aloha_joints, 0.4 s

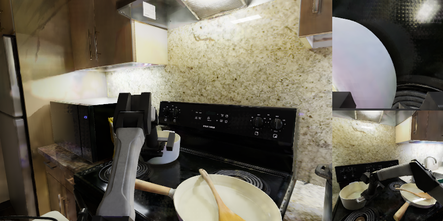R joints 37 139 120 -45 3 98, 441 382 42, 38 23 -90, -78 -44 -44, 35. Camera -139 -260 386, 74 65 -14, 66 -75 -3
[0.653, 2.421, 2.089, -0.784, 0.046, 1.703, 0.47]

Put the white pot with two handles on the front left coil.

[0.665, 2.284, 1.958, -0.661, 0.064, 1.677, 0.30]
